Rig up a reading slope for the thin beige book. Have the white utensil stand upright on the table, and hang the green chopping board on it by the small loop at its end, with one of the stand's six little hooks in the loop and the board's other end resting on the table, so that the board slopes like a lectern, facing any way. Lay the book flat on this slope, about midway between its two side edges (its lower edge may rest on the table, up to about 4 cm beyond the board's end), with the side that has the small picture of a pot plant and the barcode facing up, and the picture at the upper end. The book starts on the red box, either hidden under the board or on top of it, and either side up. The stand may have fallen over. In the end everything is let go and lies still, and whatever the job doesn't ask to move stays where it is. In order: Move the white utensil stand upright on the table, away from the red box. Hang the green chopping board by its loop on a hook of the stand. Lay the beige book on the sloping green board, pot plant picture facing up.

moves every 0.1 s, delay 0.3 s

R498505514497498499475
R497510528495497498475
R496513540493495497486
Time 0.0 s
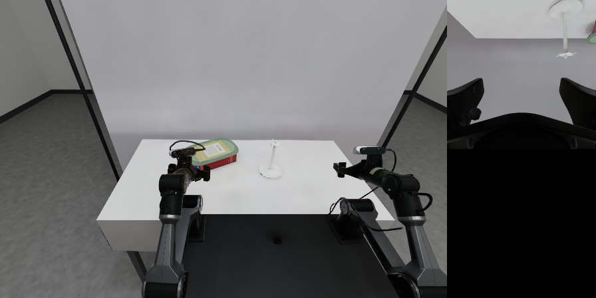C535 R621629404497545589400498498100 L472636406509552585401500511100

R496509533496496497500
R494509533497496498500
R493511535497496497500
R490514540496495497500
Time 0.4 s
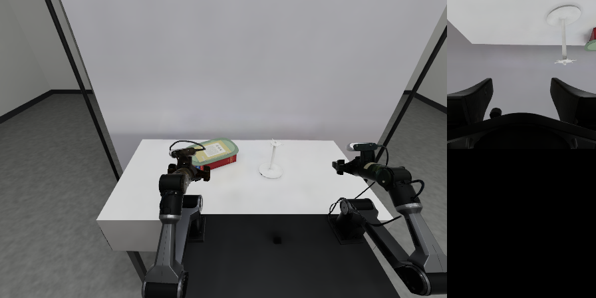C535 R619633412494551586400499494075 L472636406509552585401500511100

R491510532497496498500
R488511531498496499500
R487514533498496499500
R484517538498495499500
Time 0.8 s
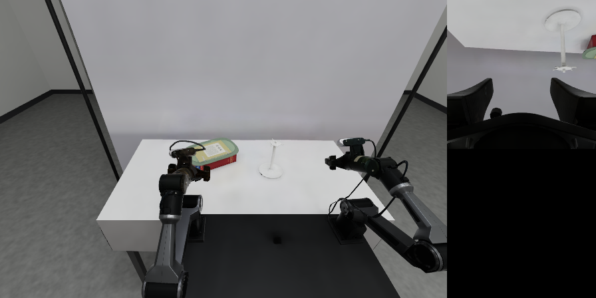C535 R617637422492556583401501489075 L472636406509552585401500511100

R488512530500496499500
R486512529501496499500
R483515530500495499500
R480519534500494500500
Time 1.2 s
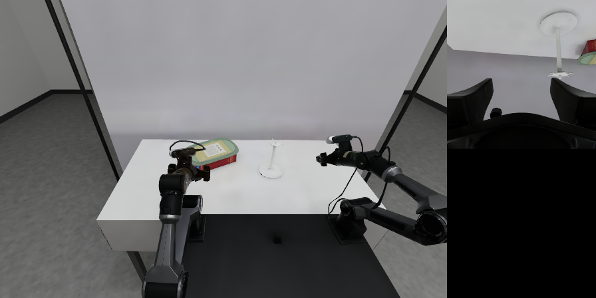C535 R613642433488559580401501485075 L472636406509552585401500511100

R485514527501496500500
R484515527502496500500
R481519528501495501500
R478522531501495501500
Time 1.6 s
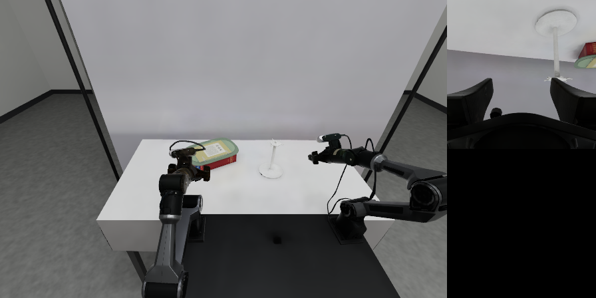C535 R608647442485560579402502480075 L472636406509552585401500511100

R483516524502496500500
R483517525503496500500
R482518528504495500500
R479522531504495501500
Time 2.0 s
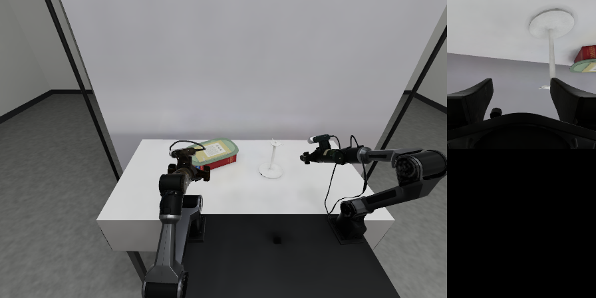C535 R603655450481561577403501475075 L472636406509552585401500511100

R483515525504496501500
R482516523505495501500
R480522523505493501500
R478527524505492501500
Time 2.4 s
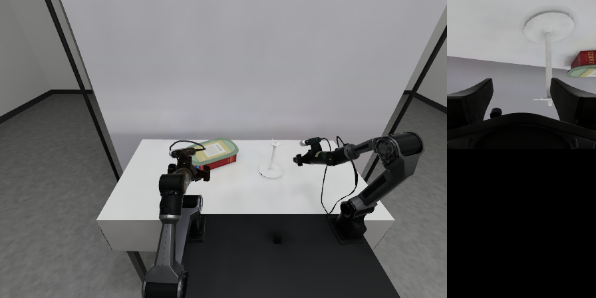C535 R598663458478560576404501471075 L472636406509552585401500511100

R482519519504494501500
R482521516504493502500
R481527514504492502500
R479533513504490503500
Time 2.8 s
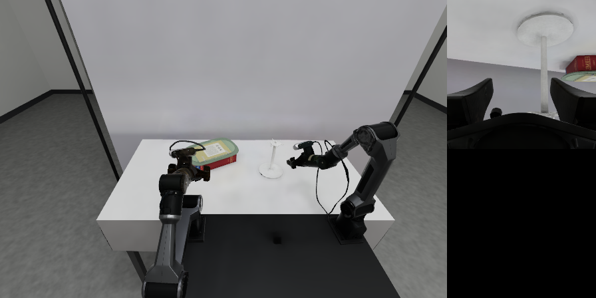C535 R593672464473559576406502465075 L472636406509552585401500511100

R483524510504492502500
R482523511505492503500
R481527512506491504500
R480528512506491505500
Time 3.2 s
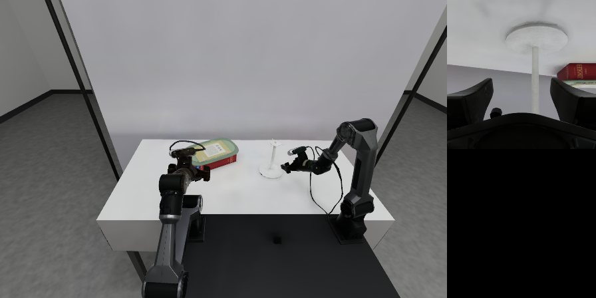C535 R587682467466557575409501458075 L472636406509552585401500511100

R479519521507493505500
R480508528508497505500
R482502530509499505500
R484501524507499504500
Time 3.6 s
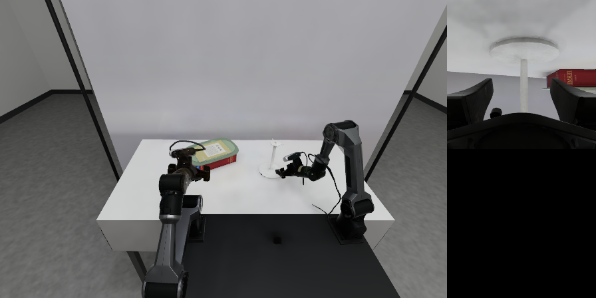C535 R581692470457553573413499450075 L472636406509552585401500511100

R487501520506499503500
R490501517505500503500
R491501515504500503500
R493501513503501502500
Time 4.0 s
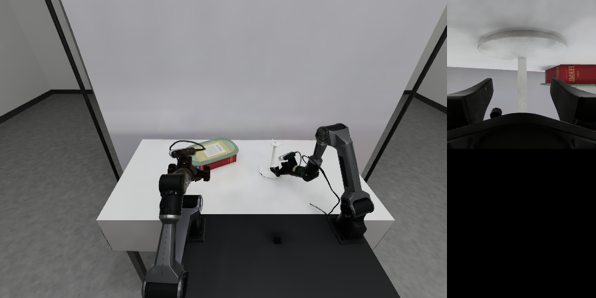C535 R576694479453545576415499448075 L472636406509552585401500511100

R494500511503500502500
R495500510503500502500
R495501509502500502500
R494500509502500502500
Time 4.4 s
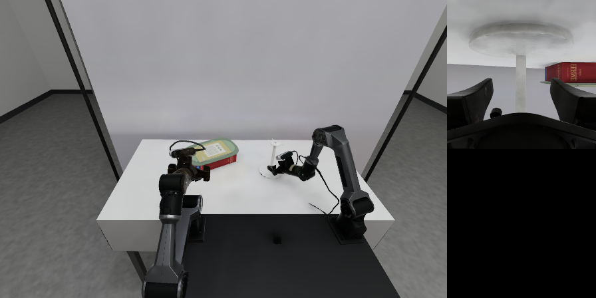C535 R573694483452542577415499447075 L472636406509552585401500511100

R495500507
R497500505
R498501503
R498501502
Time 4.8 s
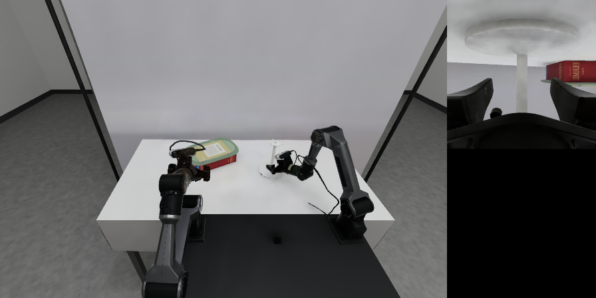C535 R572695485452540578415499447075 L472636406509552585401500511100

R498501502
R499501502
hold
hold
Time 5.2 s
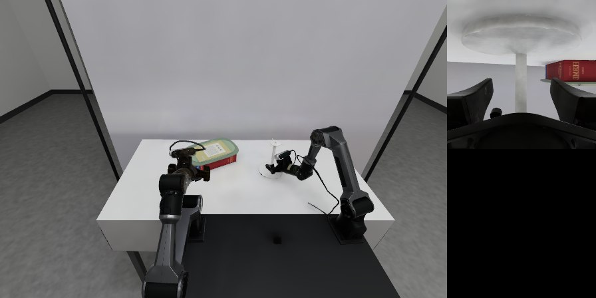C535 R571695486451540578415499447075 L472636406509552585401500511100

hold
hold
hold
hold
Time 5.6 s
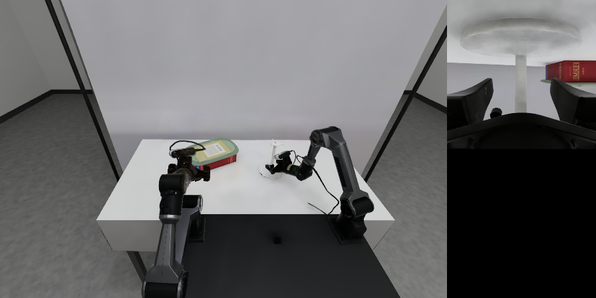C535 R571695486451540578415499447075 L472636406509552585401500511100

hold
R499500502501500500460 L503506513499498494473
R497501505501501500460 L507512527498496489473
R497501506501501500460 L508513533497494486486
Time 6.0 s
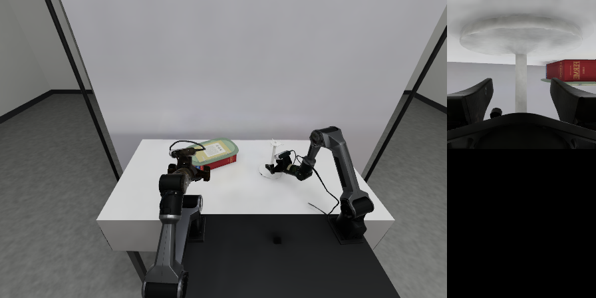C535 R571695486451539578415499447075 L472636406509552585401500511100

R498500504501500500460 L509514537498494483500
R499501501500500499473 L509515538498493481500
R500502499499500499487 L508513533498493484500
R500502499499499499486 L507514533498492484500
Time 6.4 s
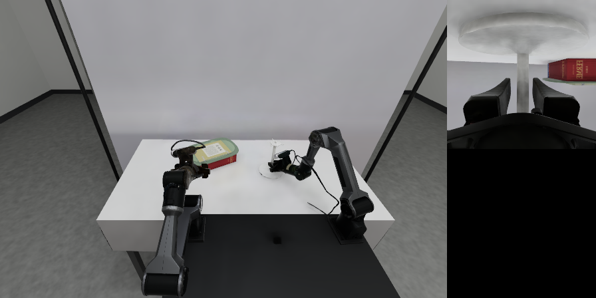C535 R570695488452538579414499448021 L473641413510555583401509506073

R500502499499500499486 L508517535498492482500
R500502499 L506514528499493485500
R500502499 L504515529499490484500
L503518533497488483500
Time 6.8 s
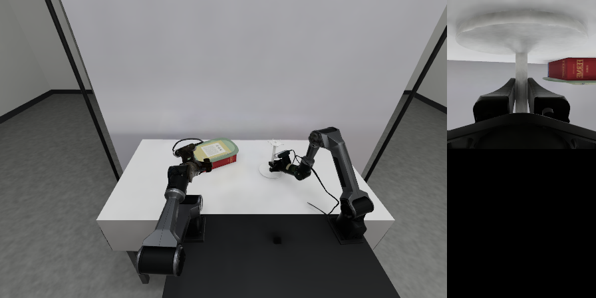C535 R570695488452537579414499448014 L476647424514556581403526499073

L502513526498490486500
L503513527499489486500
L505517530498488484500
R501491501 L508521536497485481500
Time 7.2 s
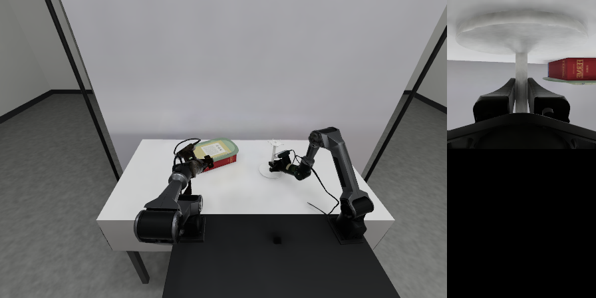C535 R570695488452537579414499448014 L478653433515557580410542487073

R502480502 L511520538498484480500
R501482502 L507512527500488486500
R504481515502505501490 L508510528502487486500
R507481530503509503490 L510512533502485486500
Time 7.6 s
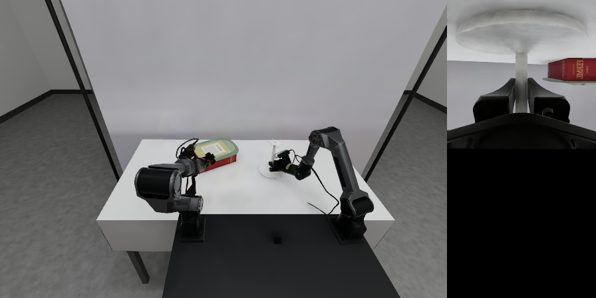C535 R570694488452539579414499448015 L480660442515559579421555474073

R509481542504513503490 L511512536503483484500
R510480548505515503490 L509513534503482485500
R509485540504512503490 L506508527503485488500
R510491538503512502490 L507509524504485489500
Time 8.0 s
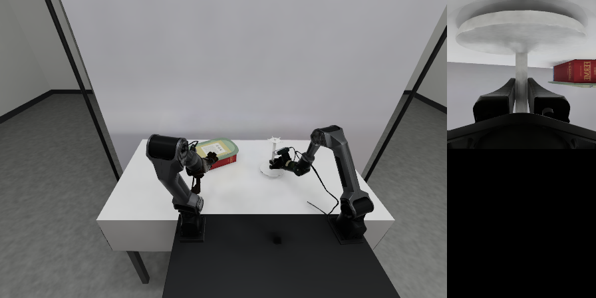C535 R572693492458543580412500453015 L484667450512560579435565461073

R510492540503512501490 L507512524504484489500
R509491536503511501490 L506510521504486490500
R510490538504512501490 L505509520506485490500
R510489541504512501490 L506511519506484489500
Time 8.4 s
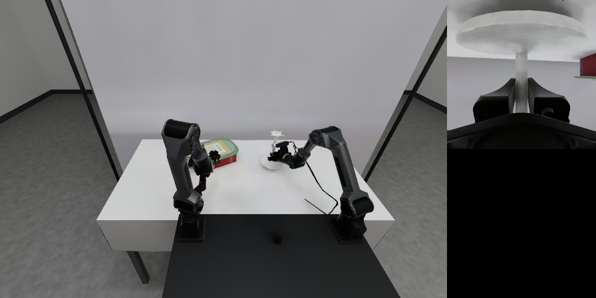C535 R575691505469541586406498467015 L487672458507558581451573452073

R509490536504510500490 L505509516506487491500
R508494532504509500490 L505509516507485489500
R508498529504509500490 L505511516508483488500
R506506521504506500490 L506512515510482486500
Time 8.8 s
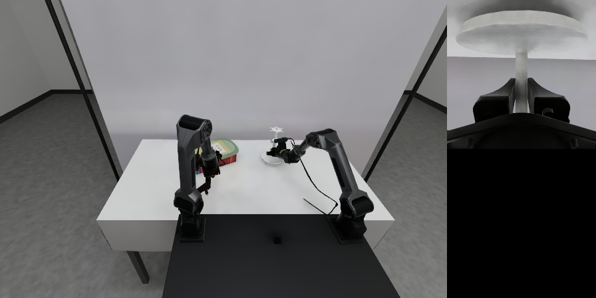C535 R579691519483542589402498482015 L489677464498554584470580448073

R504512513504504500490 L505512514511481485500
R502506508504501500490 L503512515512482486500
R502502505503501499490 L502512517512484487500
R504502503 L498511524508489492500
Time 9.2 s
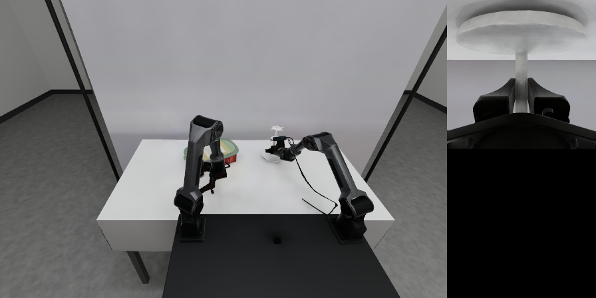C535 R581694525489541590401498489015 L491681468491549587488586450073

R504502502 L495510527505494496500
R504501502 L494509527503497499500
R504501502 L493509523
R504501502 L496506515
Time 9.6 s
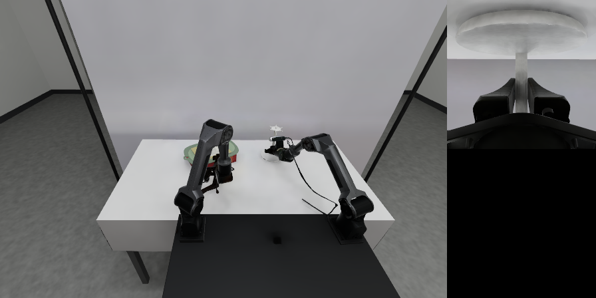C535 R580695526489539591401498489015 L493686474483542589506591458073

R503501501 L498505512
R504501501 L498506512
R504501501 L498506512
R503501501 L498506511
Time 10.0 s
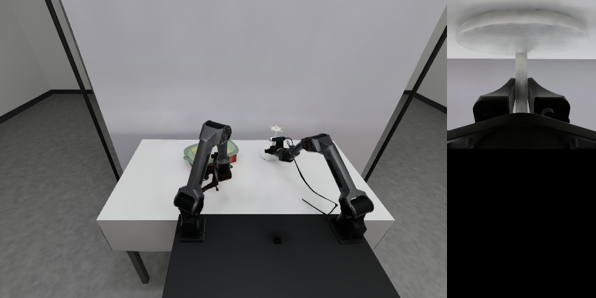C535 R580695526489539591401499489015 L490688481481541589509591460073

R503501501 L498507509
R503501501 L498507509
R503500501 L498507509
R503500500 L499506507
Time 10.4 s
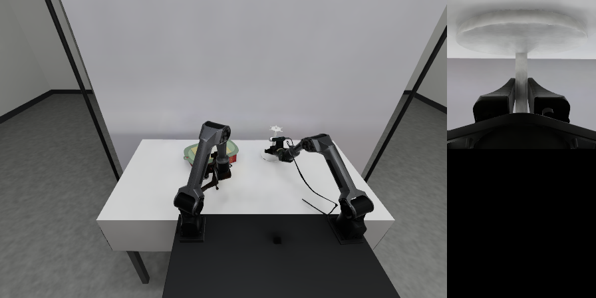C535 R580695526489538592401499489015 L490689485481540590509592461073

R503500500 L500505505
R502500501 L500504503
R502501500 L500503502
R502500500 L500503501
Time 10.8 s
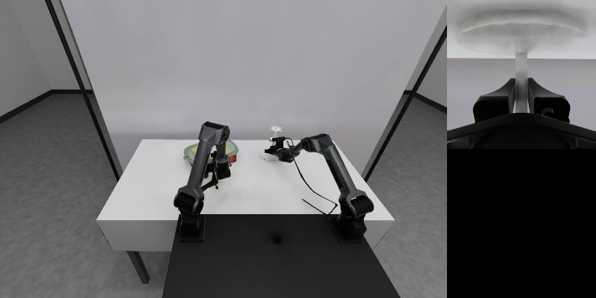C535 R580695526489538592401499489015 L489690487481540590509592461073

R502500500 L500503501
R502500500 L500502501
R502500500
hold
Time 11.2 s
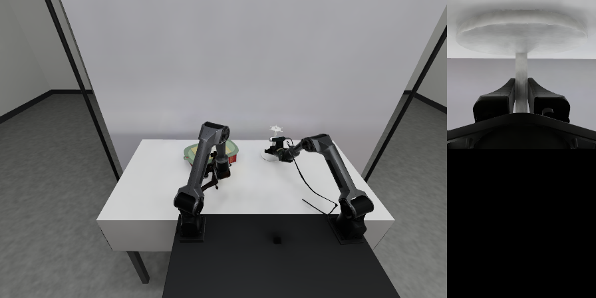C535 R580695526489538592401499489015 L489691487481540590509592461073

hold
hold
hold
hold
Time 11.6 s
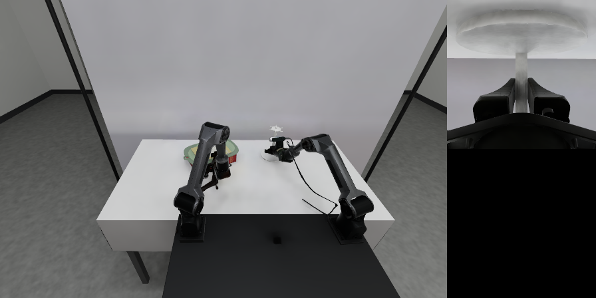C535 R580695526489538592401499489015 L490691487481541589508591460073

R501501500500500500540 L499502504501500500460
R501500500500500500540 L499504508501500500460
R499500500500500501537 L499502507501500499460
R493496499501499501517 L500500504501500499462
R491494484 L501500489498502499475
R493493469 L503502475496503499490
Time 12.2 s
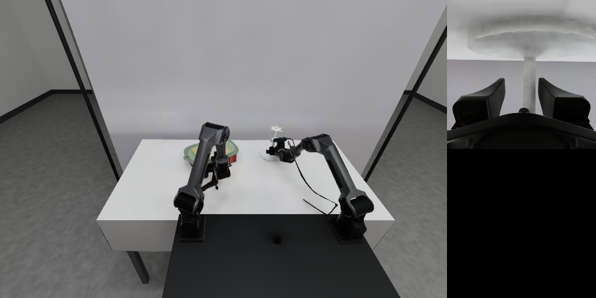C535 R583696526491539592400500490049 L489692489482540590508591460032

R497490459 L504502468495504499490
R496484458501498502500 L505503466495505499490
R496482462502498502500 L505506467494505500491
R498477465500497502500 L506507468493506500491
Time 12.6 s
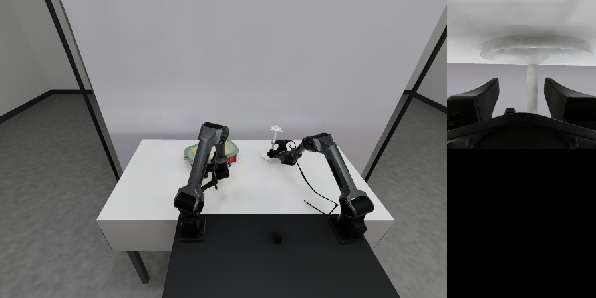C535 R585698520493541591400501492059 L489691487483540590508591460011

R501473466499496502500 L506508467492506500491
R503470465497495502500 L506509466492506500491
R500476477499496502500 L506510473492505500491
R503477478498497502500 L506507474493504500491
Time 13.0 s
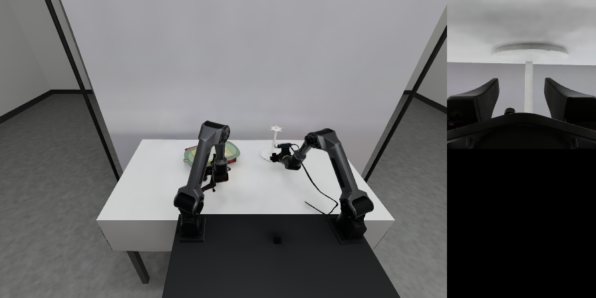C535 R586694506492542590400500490059 L490690480486541590508591459010

R508475475496497502500 L506504473492503500491
R511472469494497501500 L507502471492503500491
R507480477495497501500 L505503476493502500491
R507481476494497501500 L504501478494502500491
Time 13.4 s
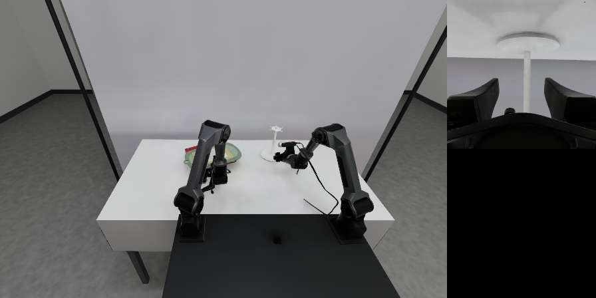C535 R587686497488544589401499487059 L491689474490543590508590458010

R509480473494498501500 L503497480495501500491
R512476467493498501500 L504493479495500499491
R508482476495498501500 L502496483496500500491
R509483475495498501500 L500496489497500500491
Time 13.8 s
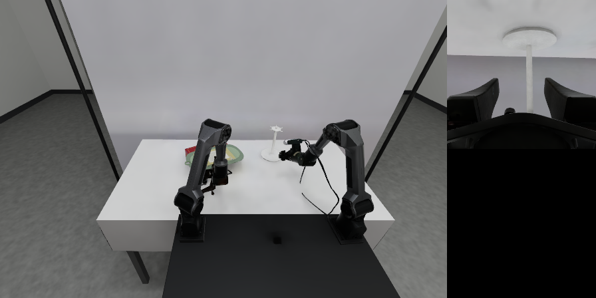C535 R591679489486549586401498485059 L493687469492545589509589456010

R511481472495499501500 L498494493
R513478466494499501500 L497492495
R509484475495499501500 L497493495
R509484474495499501500 L497492497499500500492
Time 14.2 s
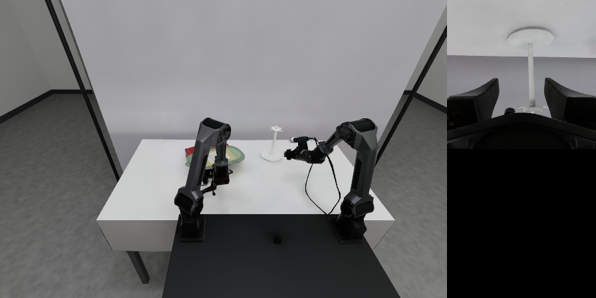C535 R595672480485552584401496484059 L494685466492547588510588454010

R511482470495499500500 L496490498
R514479465495500500500 L496489498
R511486474496500500500 L496492497
R511486473496500500500 L495492498500500500492
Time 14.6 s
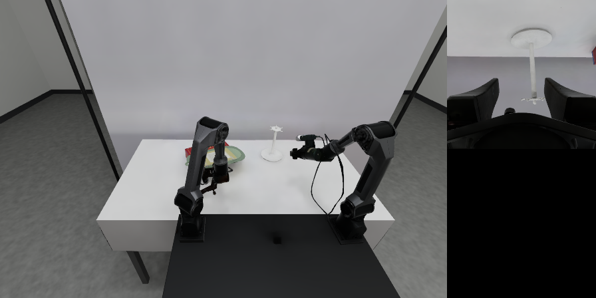C535 R599665472484556581401494484059 L494683466493549587511587452010

R512484470496500500500 L495490498
R514480464496500500500 L496489499
R510487473496500500500 L496491498
R510488472497500500500 L496491498501499500493
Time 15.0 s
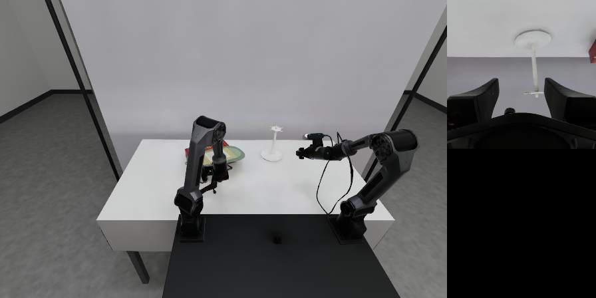C535 R603658463484558580401493485059 L494681466493549587511587452009

R511485468 L496489499
R513482463497500500500 L496488500
R509488472 L496490499
R507489470497500501500 L497489500501499499493
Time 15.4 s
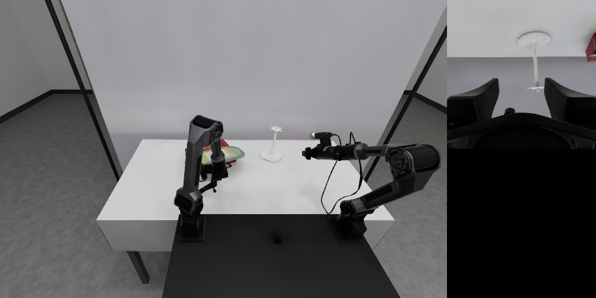C535 R606652454485559579401493486059 L493678467493549587512587452008

R508486467 L497488501
R510483461499501500500 L497486502
R508489470 L497488502
R508490470499501499500 L497487502502499499494
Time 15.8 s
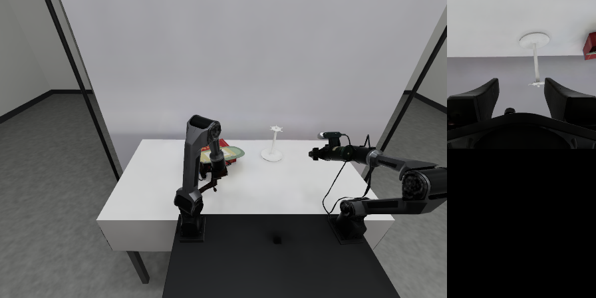C535 R610646444484560579401492487059 L493676467493549587513587452008

R509486466501501499500 L498486503
R510484461502502499500 L498485503502499498494
R508488471 L498487503
R508487470502502499500 L498490502
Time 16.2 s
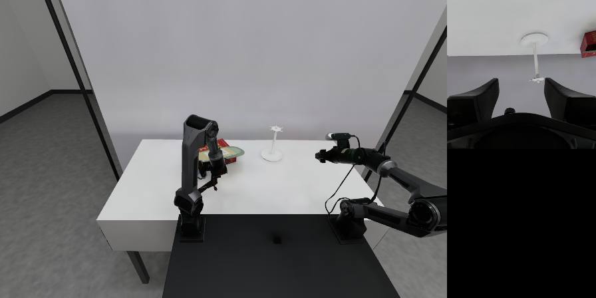C535 R612641434485559579401492488059 L492674467494550587513586451007

R509485467503502498500 L499492502
R509484463504502498500 L499493502
R507488470503501498500 L499493501
R509490474503503499500 L500494501
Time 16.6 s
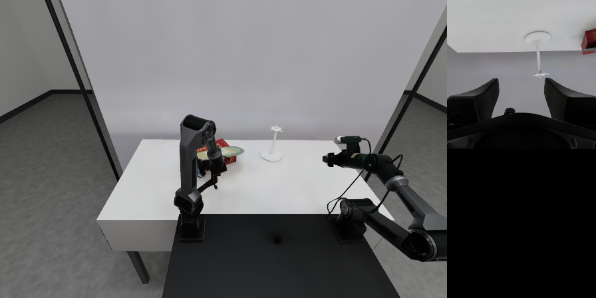C535 R615637423488556582401493490059 L492672467494550586515586451007

R510491477504504499500 L500496501
R509491478504504498500 L500497501
R508492481504504499500
R507493484503503498500
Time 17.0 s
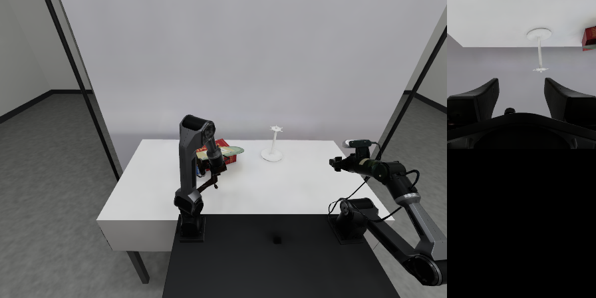C535 R617633414490552585401495491059 L492671468493549587515587452006

R505494487503502499500
R505495488502502499500
R505495489502502499500
R506495489502503499500
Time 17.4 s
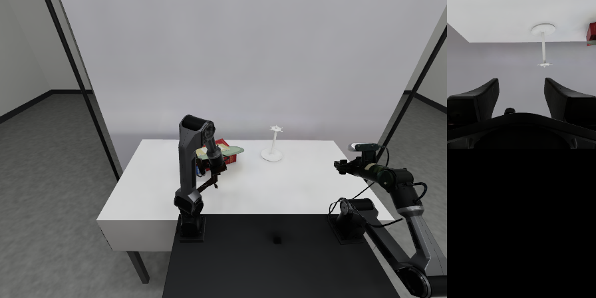C535 R619631409493548587400496494059 L492671468493549587515587453006

R506494489502503499500
R505495491
R504497494
R503498496
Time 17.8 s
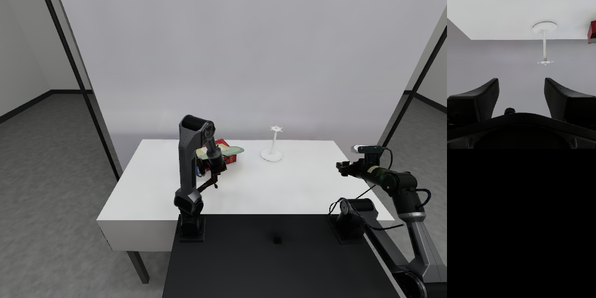C535 R620630406494546589400497495059 L492671468493549587515587453006

R503498497
R503498497
R503498497
R502498497
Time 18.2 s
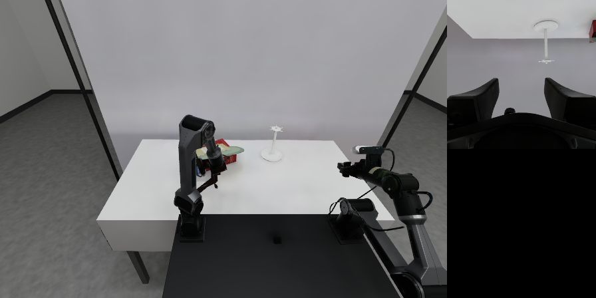C535 R620630405495545589400497496059 L492671468493549587515587453006

R501498498
hold
hold
hold
hold
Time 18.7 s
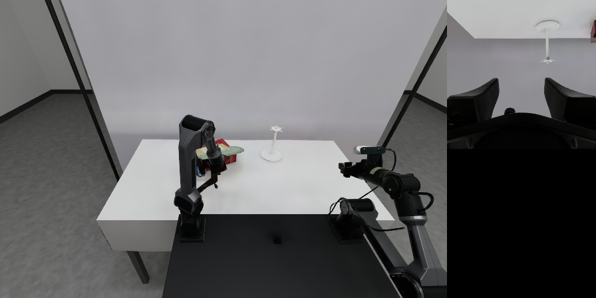C535 R621629404496545589400498497059 L492671468493549587515587453006

L504501490
L509501480
L511502471
L510504467
L509505465
L508507465497499501496
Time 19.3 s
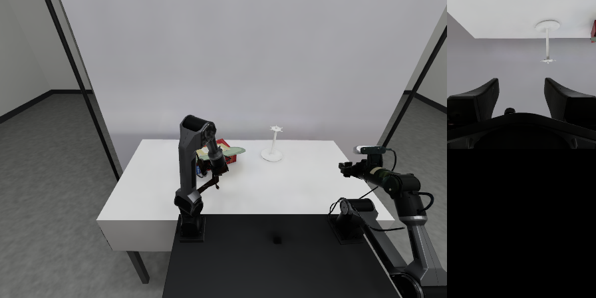C535 R621629404496545589400498497059 L494670465494547588515588454006

L507508464496499500496
L506509464496499500496
L505510466496499500496
L503510470496498500496
